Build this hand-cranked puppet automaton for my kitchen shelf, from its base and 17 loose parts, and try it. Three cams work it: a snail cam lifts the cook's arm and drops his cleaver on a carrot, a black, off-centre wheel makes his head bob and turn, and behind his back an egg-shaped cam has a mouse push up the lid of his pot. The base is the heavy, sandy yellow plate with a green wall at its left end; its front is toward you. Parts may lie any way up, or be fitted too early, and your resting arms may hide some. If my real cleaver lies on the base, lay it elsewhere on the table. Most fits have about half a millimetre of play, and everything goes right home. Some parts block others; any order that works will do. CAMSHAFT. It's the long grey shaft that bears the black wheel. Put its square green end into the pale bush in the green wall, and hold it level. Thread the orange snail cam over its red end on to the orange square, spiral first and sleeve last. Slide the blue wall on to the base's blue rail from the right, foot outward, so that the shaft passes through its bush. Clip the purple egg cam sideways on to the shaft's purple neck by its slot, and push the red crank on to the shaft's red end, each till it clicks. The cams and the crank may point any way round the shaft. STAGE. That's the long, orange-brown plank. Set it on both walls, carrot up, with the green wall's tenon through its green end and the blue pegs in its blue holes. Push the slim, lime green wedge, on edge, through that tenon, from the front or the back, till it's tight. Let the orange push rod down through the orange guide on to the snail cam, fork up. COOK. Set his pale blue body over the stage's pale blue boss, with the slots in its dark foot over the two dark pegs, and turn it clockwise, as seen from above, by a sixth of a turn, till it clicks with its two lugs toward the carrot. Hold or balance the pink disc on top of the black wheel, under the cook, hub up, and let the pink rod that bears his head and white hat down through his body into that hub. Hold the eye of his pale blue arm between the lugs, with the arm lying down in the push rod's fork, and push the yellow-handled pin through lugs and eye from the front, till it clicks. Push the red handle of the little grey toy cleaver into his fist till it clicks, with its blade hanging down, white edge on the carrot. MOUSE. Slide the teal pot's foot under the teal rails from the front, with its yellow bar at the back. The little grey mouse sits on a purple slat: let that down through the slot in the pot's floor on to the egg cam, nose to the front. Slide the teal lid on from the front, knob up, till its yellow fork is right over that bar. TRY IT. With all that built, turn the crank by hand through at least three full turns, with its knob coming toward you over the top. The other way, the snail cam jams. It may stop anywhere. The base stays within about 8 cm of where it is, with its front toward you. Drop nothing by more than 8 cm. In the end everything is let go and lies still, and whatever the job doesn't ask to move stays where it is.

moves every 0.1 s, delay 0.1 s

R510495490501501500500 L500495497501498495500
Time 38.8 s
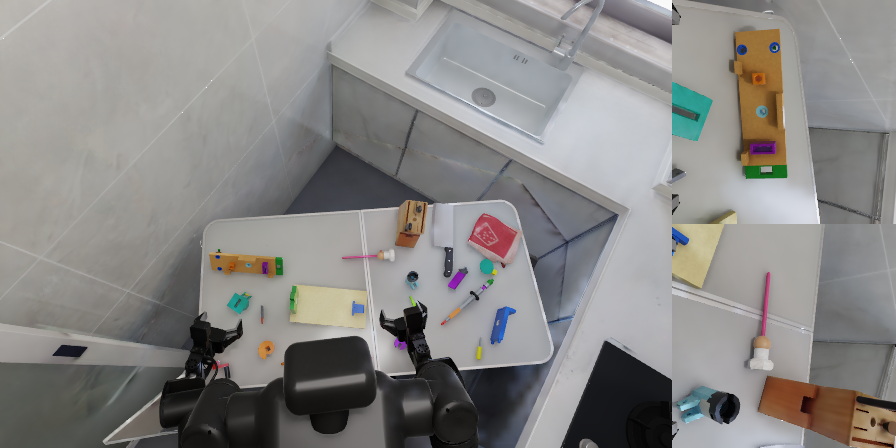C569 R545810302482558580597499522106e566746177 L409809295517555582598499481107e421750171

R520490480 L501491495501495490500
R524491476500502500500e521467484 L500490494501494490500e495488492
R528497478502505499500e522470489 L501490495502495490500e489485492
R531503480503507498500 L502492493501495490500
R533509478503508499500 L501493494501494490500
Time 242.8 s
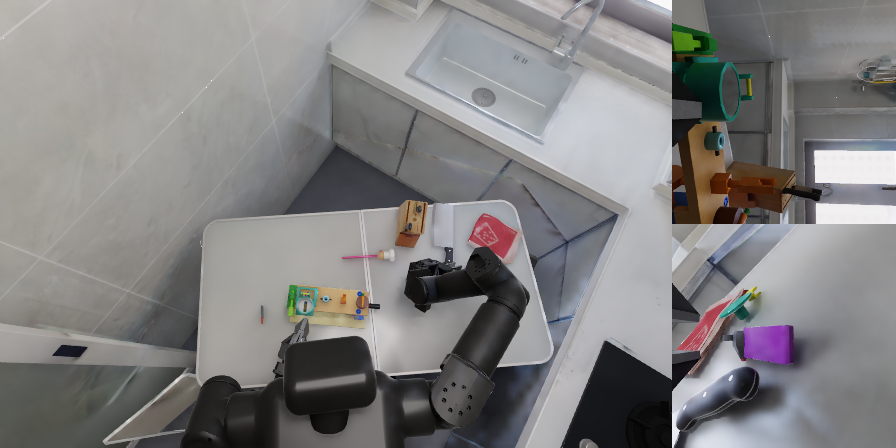C569 R602827334576557529437555555021e592720295 L472804288534502594594502466000e416758181

R505504501
R503502500
hold
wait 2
L500500503
L500500505
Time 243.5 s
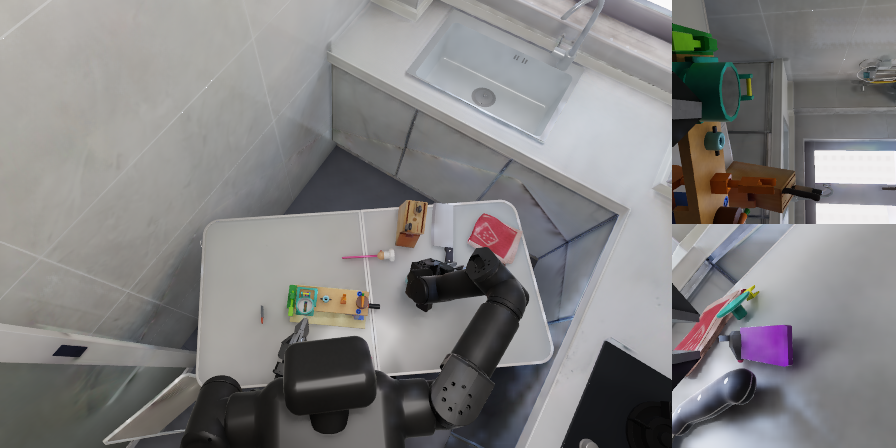C569 R603828334576557529437555555021e592721295 L472804288534502594594502466000e416758182

L501500506
L501500506
L502500506
L502499505
L501499506
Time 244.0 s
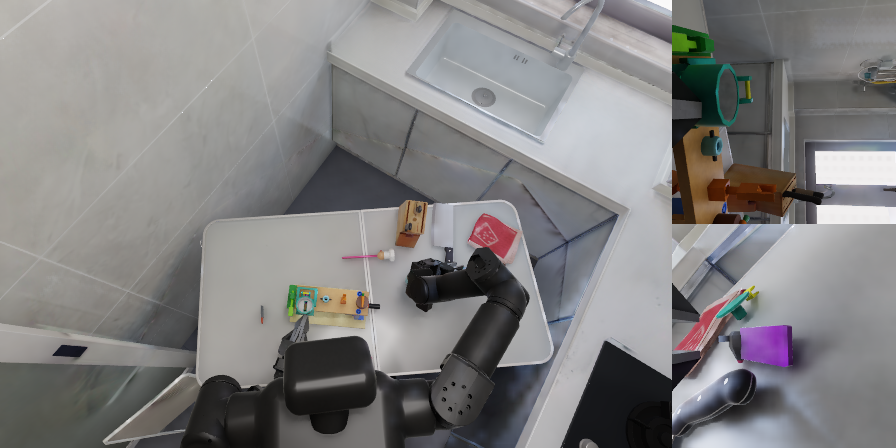C569 R603828334576557529438555555021e593721294 L472804291534502594594502466000e416759183

L501500507
L501500506
L501500506
L502500506
L502499506
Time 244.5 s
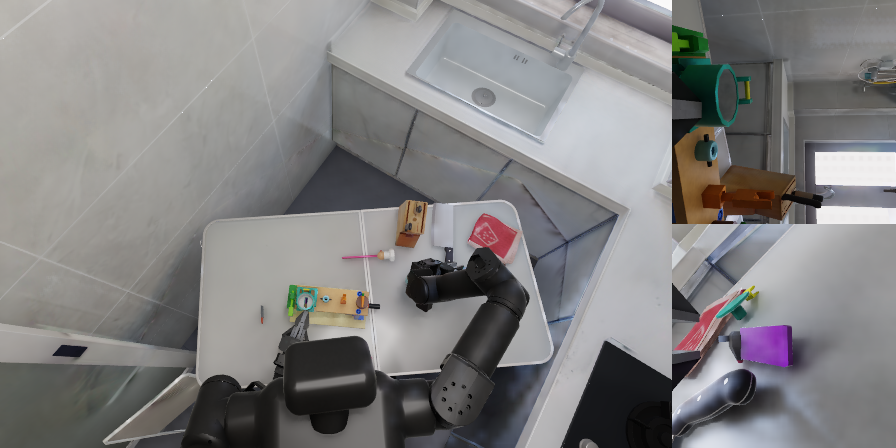C569 R603828334576557529438555555021e593721294 L472804294534502594594502466000e416761184

L501499506
L501500506
L501500506
L501500505
L501500504e496503505
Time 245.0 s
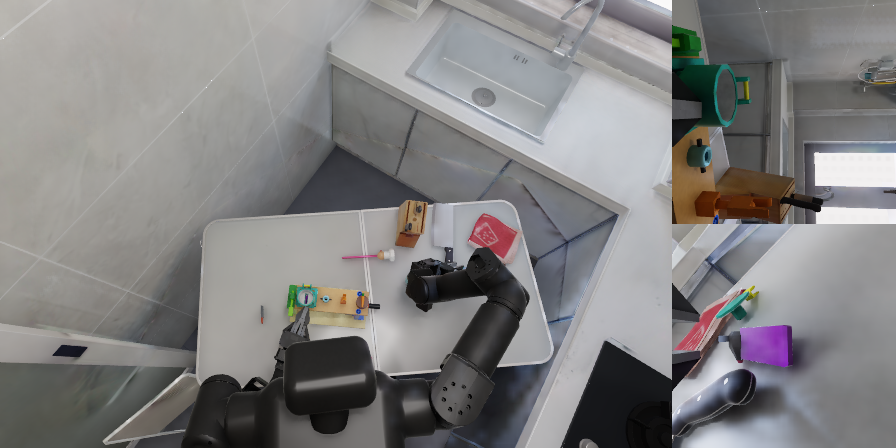C569 R603828334576557529438555555021e593721294 L473804297534502594594502466000e416762186

L501500503e496502505
L502500503
L501500502
hold
hold
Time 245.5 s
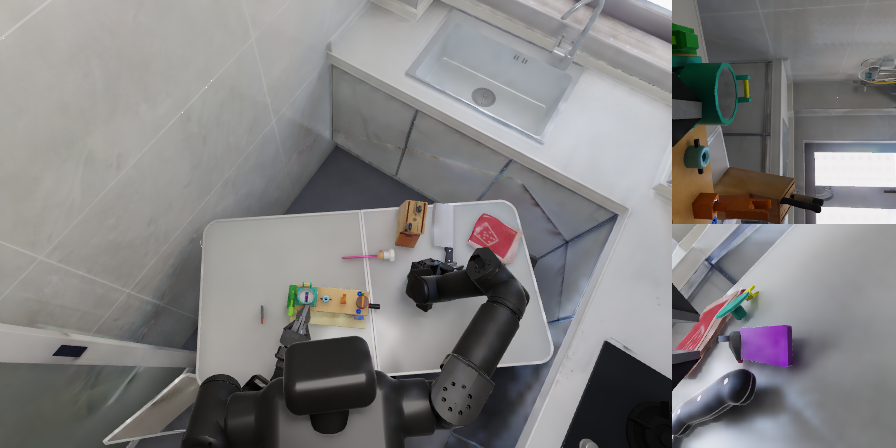C569 R603828334576557529438555555021e592721294 L473804298535502594594502465000e415762186

hold
R509509503499501501500 L499500495
R518517506 L499500490
R515511505 L499500491
R512509504 L497494489
R511510505 L495489486
R510507504 L496492488
